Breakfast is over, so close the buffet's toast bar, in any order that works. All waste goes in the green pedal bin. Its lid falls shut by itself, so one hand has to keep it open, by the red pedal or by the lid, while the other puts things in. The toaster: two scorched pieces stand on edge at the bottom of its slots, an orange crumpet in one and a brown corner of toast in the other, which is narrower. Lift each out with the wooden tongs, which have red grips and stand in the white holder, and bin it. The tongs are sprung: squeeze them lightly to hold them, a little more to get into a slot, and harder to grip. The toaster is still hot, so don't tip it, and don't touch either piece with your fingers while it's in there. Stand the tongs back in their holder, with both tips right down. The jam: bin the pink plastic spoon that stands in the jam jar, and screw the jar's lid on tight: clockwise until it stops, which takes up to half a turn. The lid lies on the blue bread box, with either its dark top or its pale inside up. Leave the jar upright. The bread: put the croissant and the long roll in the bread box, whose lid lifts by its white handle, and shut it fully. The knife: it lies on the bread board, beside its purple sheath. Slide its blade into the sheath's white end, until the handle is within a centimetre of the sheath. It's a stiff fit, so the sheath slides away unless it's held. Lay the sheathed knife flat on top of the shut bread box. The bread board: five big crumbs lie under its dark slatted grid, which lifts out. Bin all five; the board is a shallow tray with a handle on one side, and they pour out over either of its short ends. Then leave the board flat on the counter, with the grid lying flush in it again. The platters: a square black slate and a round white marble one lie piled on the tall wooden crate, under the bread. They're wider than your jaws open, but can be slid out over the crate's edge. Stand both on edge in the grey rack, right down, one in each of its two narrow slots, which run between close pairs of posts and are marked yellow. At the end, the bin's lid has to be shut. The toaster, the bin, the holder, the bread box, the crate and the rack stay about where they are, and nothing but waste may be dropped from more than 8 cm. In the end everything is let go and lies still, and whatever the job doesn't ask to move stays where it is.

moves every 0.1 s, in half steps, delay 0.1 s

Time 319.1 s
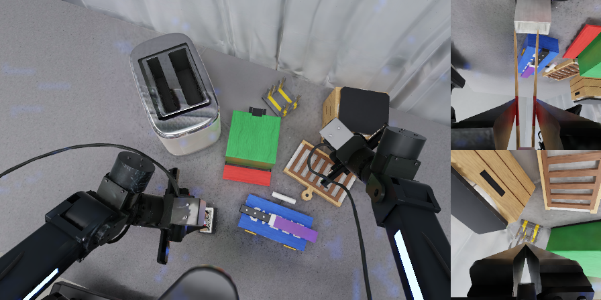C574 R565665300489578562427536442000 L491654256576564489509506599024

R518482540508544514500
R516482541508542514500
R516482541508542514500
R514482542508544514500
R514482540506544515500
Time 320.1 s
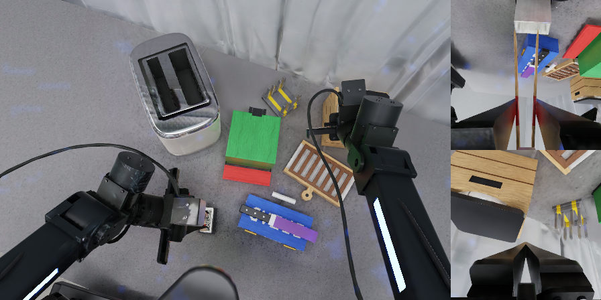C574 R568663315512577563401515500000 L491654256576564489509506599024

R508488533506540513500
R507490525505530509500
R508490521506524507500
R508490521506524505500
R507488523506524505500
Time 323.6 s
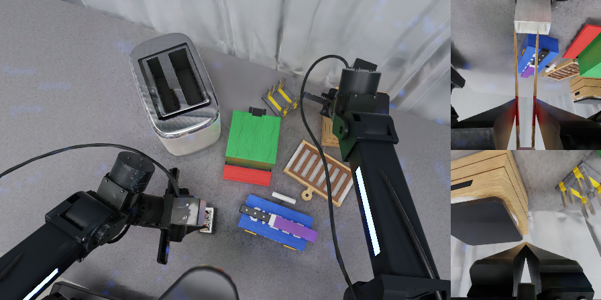C574 R568663323524579556408501539000 L491654256576564489509506599024

R509488510505502496500
R507486510507502496500
R509488510507502496500
R509488510505502496500
R509484510507502496500
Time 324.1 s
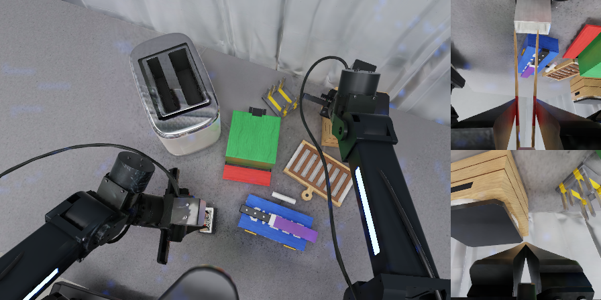C574 R568663323524580556408501539000 L491654256576564489509506599024

R507484510507502496500
R509486510507502496500
R510484512507502496500
R507484510507502496500
R507484510507502496500 L502502499501500498500
R509484510507502496500 L502502499505500494500
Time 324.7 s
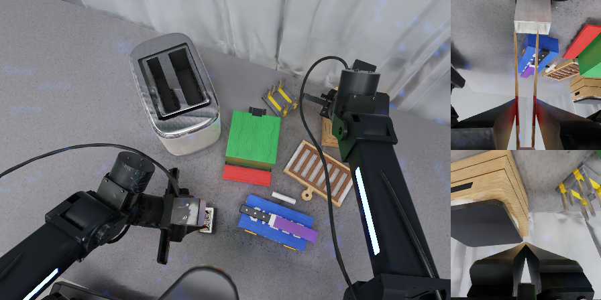C574 R568664323524580556408501539000 L491654256576564489509506599024

R509484510507502496500 L500504500507502494500
R509484510507502496500 L501504502508502493500
R508482512507502496500 L501502502505502496500
R508482512507502496500
R507484508505502496500 L500508500
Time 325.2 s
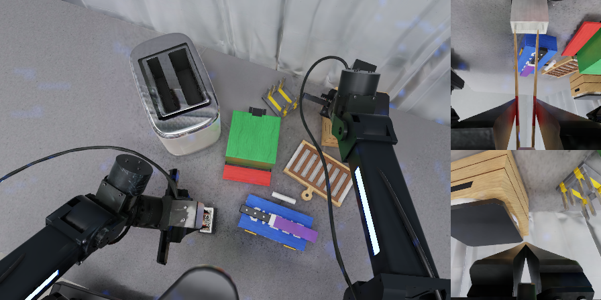C574 R568663323525579556408501539000 L491655256578561491510502599024

R506488507 L500516500
R506488507 L500524500
R506488507 L500524500
R504488507 L500530500
R506488507 L501536502
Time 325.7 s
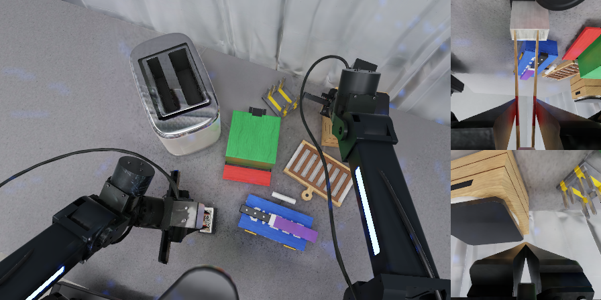C574 R568663323525579556408501540000 L491659256578561491510502599024

R504490507 L501540502
R504492505 L501536502
R504492505 L500530500
R504494505 L501520502
R504494505 L501516502
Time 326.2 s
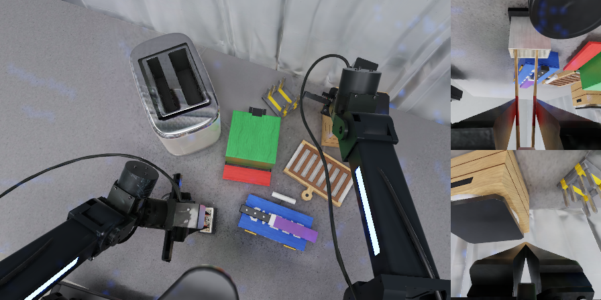C574 R568662324525578557408501540000 L491667256578561491510502599024

R504494505 L500516500
R503494503 L499518498
R503494503 L499514498
R503496503 L499514498
R503496503 L499516498
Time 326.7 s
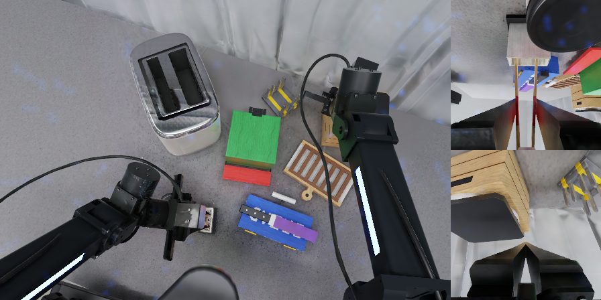C574 R568662324526578557408501540000 L491670256578561491510502599024

R503496503 L499512498
R503496503 L499506498502500499526
R503496503 L499504498502500499526
R503496503 L499504498500500500515
R502496501
